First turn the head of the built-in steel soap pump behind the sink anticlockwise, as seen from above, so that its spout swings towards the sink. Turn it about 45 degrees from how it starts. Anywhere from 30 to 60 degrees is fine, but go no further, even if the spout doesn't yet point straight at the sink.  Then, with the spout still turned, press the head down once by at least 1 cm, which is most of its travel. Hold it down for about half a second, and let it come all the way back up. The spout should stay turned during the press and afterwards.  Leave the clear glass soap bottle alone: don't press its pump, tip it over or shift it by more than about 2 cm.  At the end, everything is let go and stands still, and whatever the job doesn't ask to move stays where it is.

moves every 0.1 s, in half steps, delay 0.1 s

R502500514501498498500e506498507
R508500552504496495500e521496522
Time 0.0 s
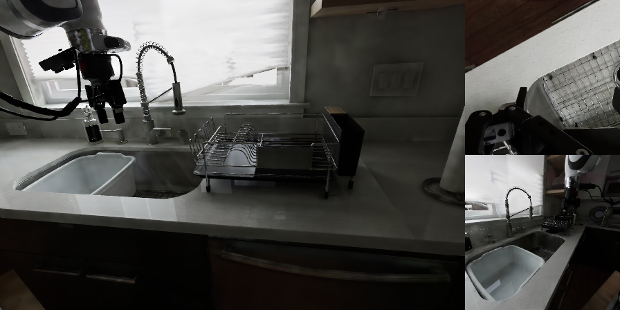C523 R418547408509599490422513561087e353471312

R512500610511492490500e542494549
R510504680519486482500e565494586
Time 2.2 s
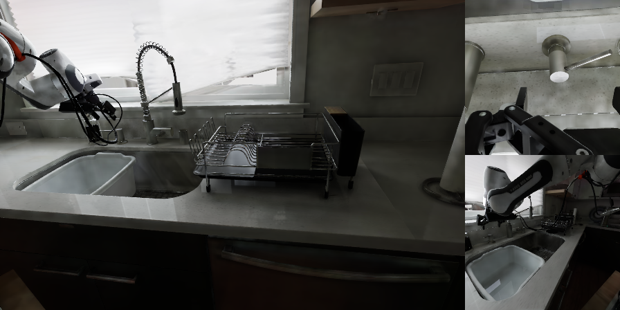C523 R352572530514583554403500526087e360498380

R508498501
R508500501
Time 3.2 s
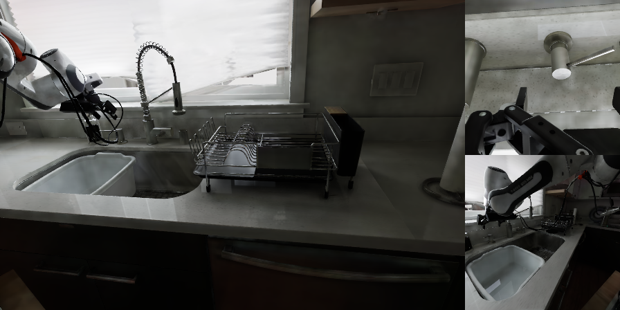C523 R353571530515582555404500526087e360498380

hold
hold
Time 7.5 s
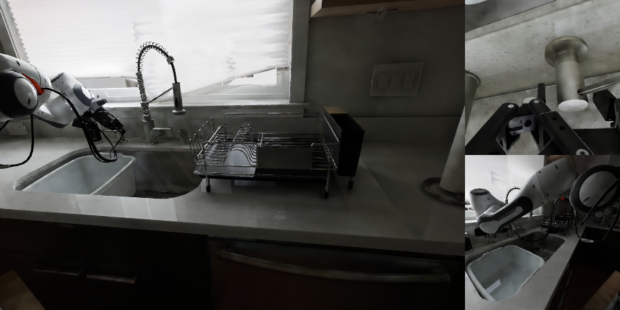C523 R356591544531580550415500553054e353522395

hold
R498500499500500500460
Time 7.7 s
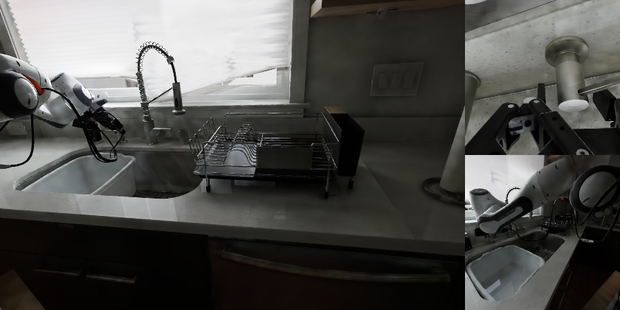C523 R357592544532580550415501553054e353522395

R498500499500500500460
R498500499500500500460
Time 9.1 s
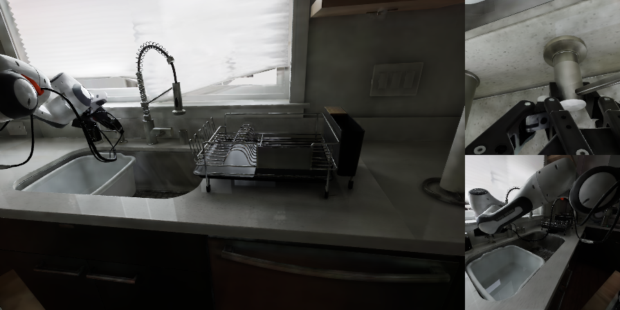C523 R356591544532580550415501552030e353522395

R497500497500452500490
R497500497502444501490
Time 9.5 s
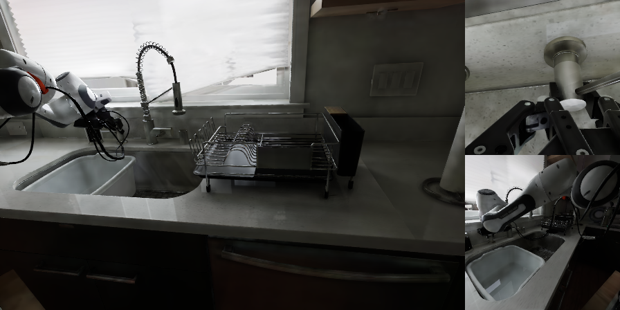C523 R356592544522581554406502535030e358519394

R497500497504438502490
R497498497505438502490
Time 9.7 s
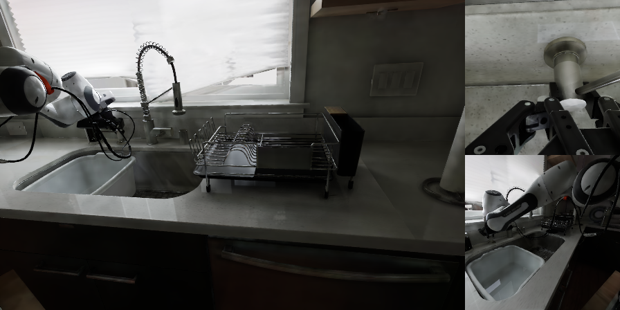C523 R356592544511582556402501518030e363518394

R497498497505440502490
R497498497505446502490
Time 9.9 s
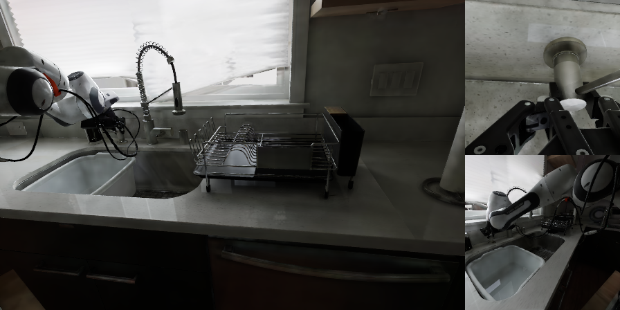C523 R355592544505582557400501507030e366517393

R497500497505452502490
R497500497504462502490
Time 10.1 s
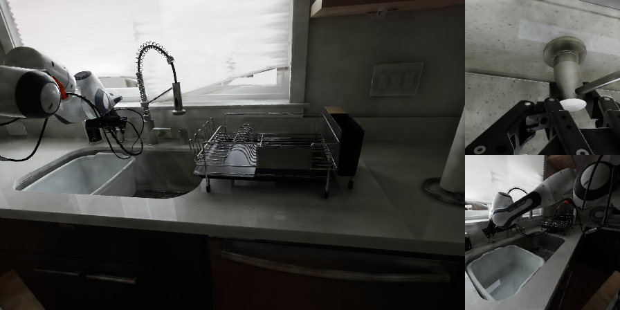C523 R355591544495582557400500491030e371518393

R497500497504470502490
R500512496504480502490
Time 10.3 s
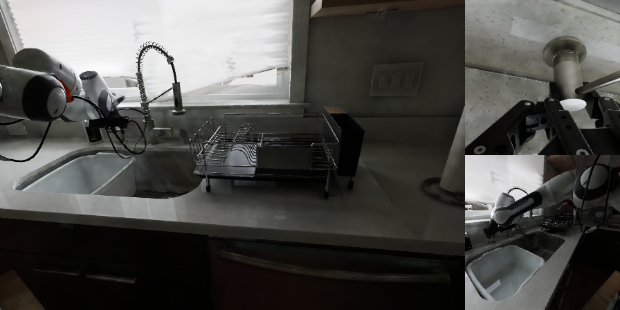C523 R355591544491581557401500484030e374519393

R500524496502488501490
R500536496502492501490
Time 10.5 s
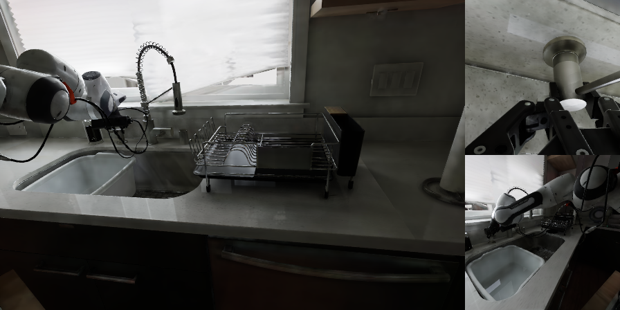C523 R355591544488581557402500480030e375519393

R501546494
R501550494
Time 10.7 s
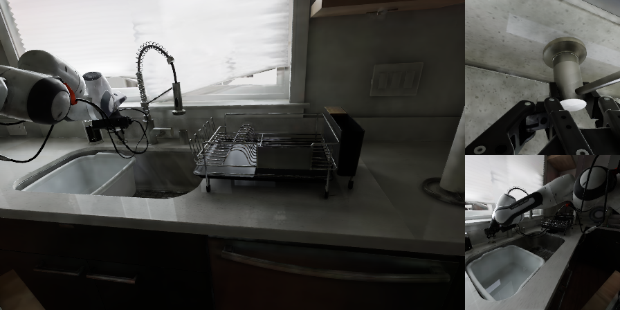C523 R355592544488581557402500479030e375519393

R501552494
R501550494
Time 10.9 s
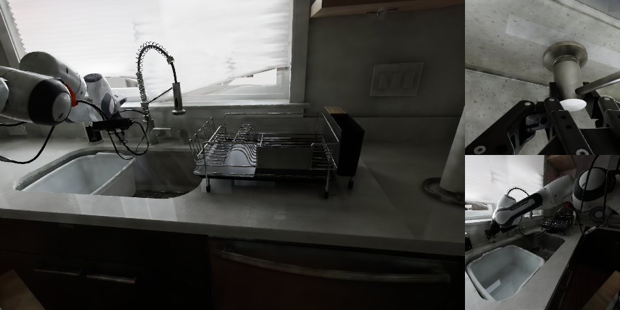C523 R355594544488581557402500479030e375520394

R499550493
R499550493
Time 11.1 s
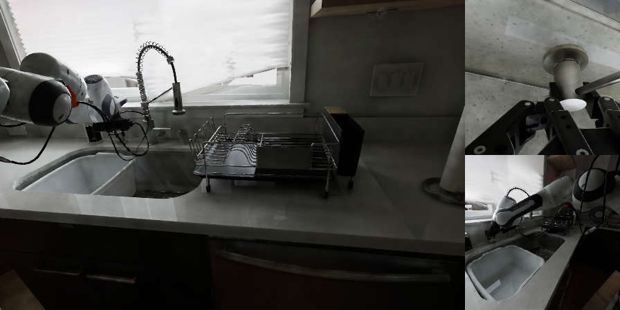C523 R355595544487581557402500479030e376521394

R499550493
R499550493
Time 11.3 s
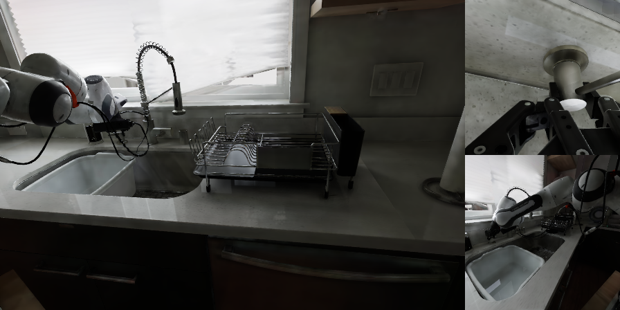C523 R355595544487581557402500479030e376521394

R500552491
R501532494
R501512494
R500500496
R500490496
R500486496
R500484496
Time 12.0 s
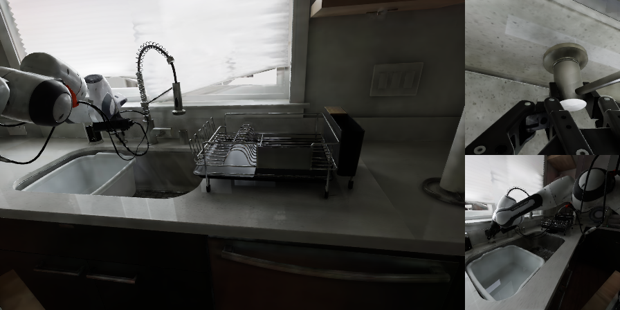C523 R355593544487581557402500478030e376520394

R500488496
R500490496
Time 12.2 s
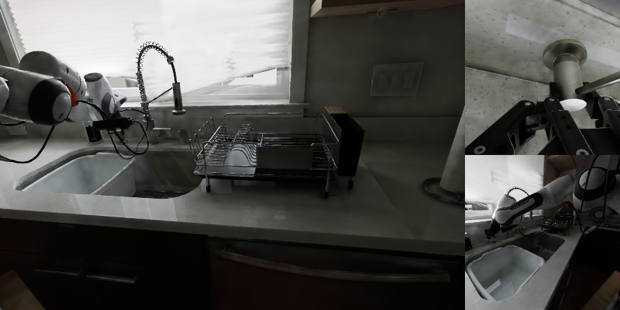C523 R355592544487581557402500478030e376520393

R500494496
R500496496
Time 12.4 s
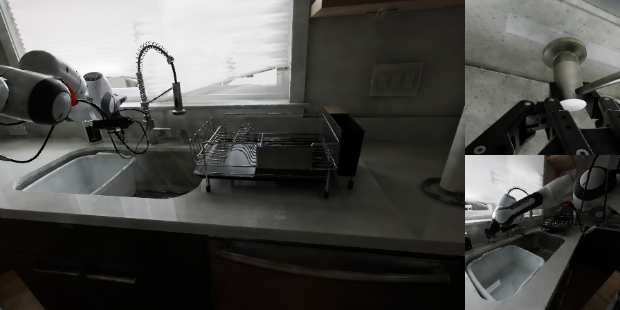C523 R355592544487581557402500478030e376519393

R500496496
R500496496
R500496496
R500496496
R500496496
R500496496
R500496496
R500496496
R500496496
R500496496
R500496496
R500496496501498498524
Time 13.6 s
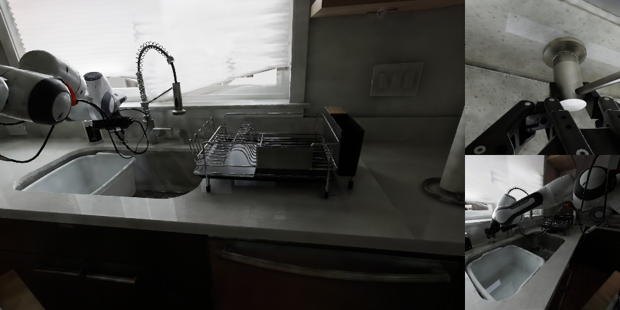C523 R355592544487581557402500478030e376519393

R500496496501498498524
R500496496501498498524
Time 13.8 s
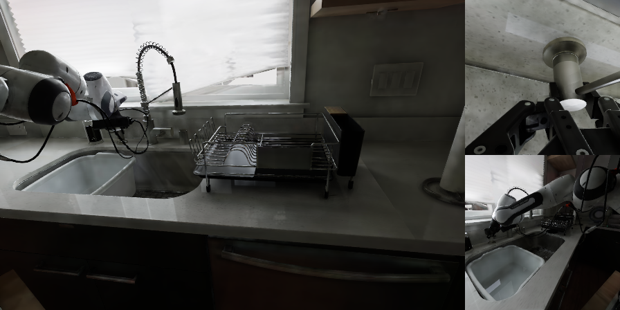C523 R355592544487581557402500478034e376519393

R500496496501498498517
R500496496501498498508
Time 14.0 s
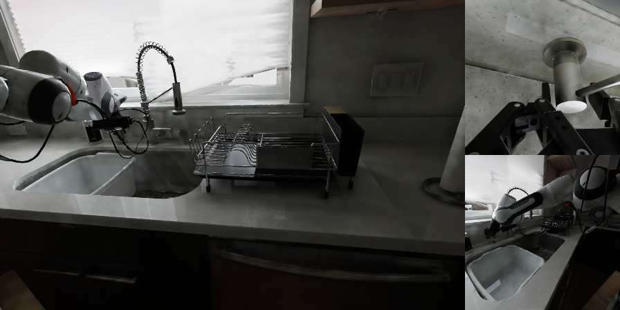C523 R355592544487581557402500478050e376519393

R500496496
R500496496
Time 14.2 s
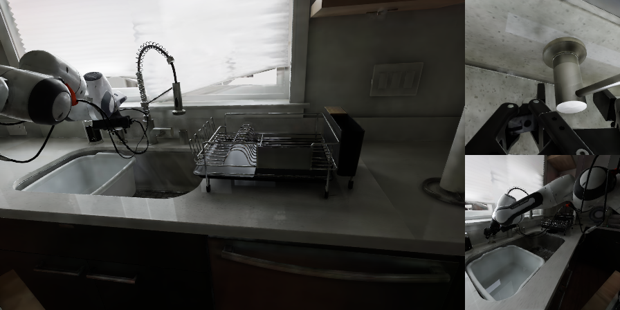C523 R355592544487581557402500478054e376519393

R500496496
R500496496
R500496496
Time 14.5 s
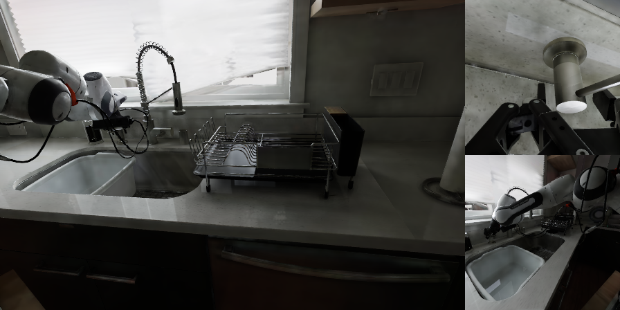C523 R355592544487581557402500478054e376519393

R500496496
R501496498
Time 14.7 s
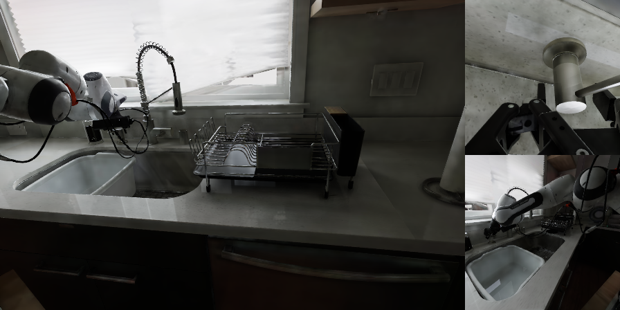C523 R355592544487581557403500478054e376519393

R504468486
R506442476
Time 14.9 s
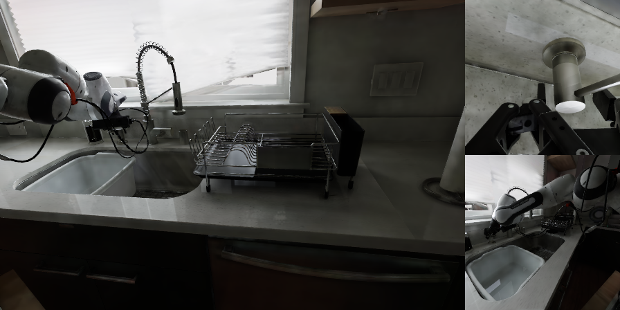C523 R355591544487581557403501477054e376518393

R508410462
R509388449
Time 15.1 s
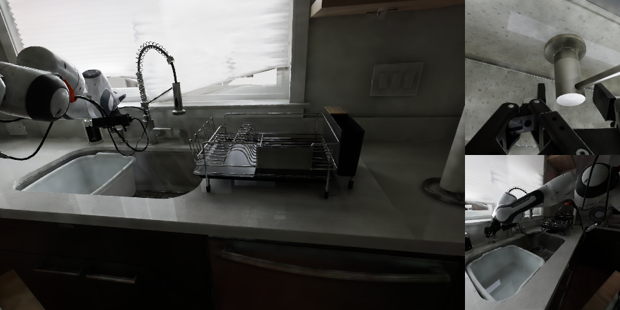C523 R356588543488581558403501478054e376516392

R505414454
R502450461
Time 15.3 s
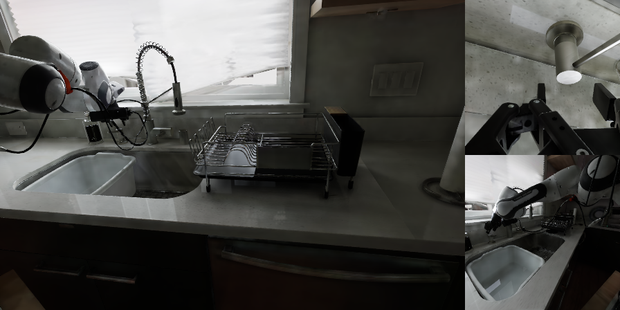C523 R357579541488580559402501478054e377511389

R496486474
R491506485
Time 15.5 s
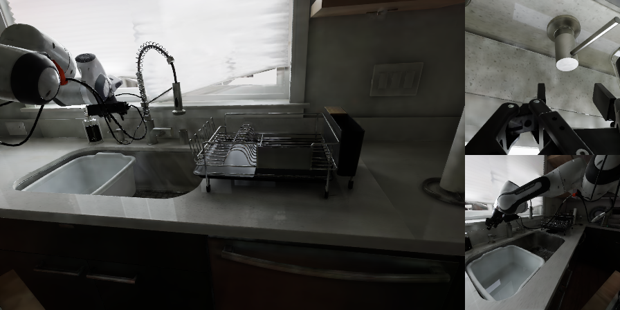C523 R358574538488580559402502478054e377506386

R492508494
R496504500
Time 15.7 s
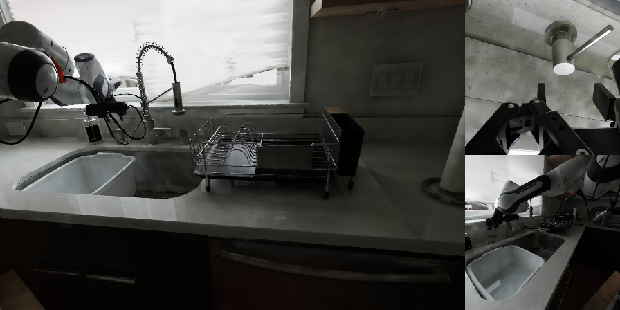C523 R357575537488581558403502478054e378505385

R497498503
R498494505
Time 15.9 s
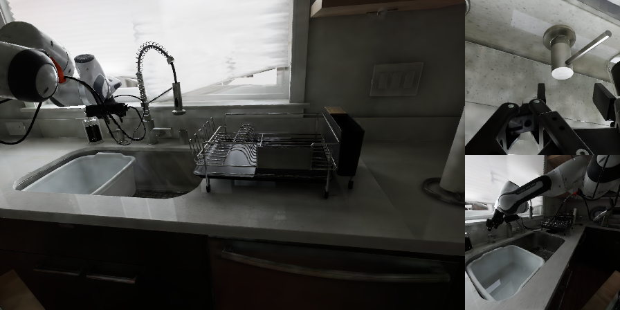C523 R357576536488581557403502478054e378505385

R498492505
R497492507
